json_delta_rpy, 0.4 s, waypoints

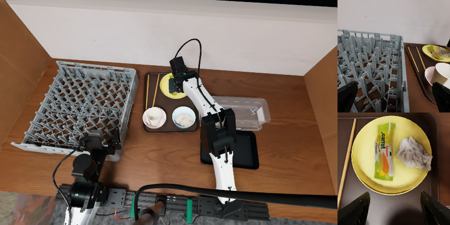R 532 -39 116, 48 6 -87, 12 -99 0, 62. L 242 246 176, 99 0 -15, 1 -100 7, 91. Camera 4 -24 849, 46 3 -89, 8 -100 1

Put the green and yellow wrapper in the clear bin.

{"right": {"position": {"x": 27.1, "y": 21.3, "z": -28.0}, "rotation": {"roll": 0.6, "pitch": 1.1, "yaw": -0.3}}}
